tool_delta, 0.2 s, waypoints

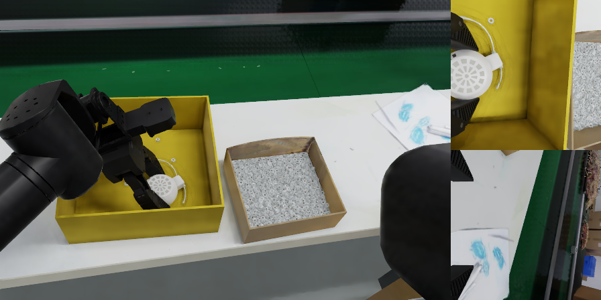R 549 580 452, -46 57 68, 83 0 56, 108. L -45 689 369, 41 91 2, 19 -6 -98, 65. Camera 712, 10 82 57, 99 -12 0

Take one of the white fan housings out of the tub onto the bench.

L500500500500500500485
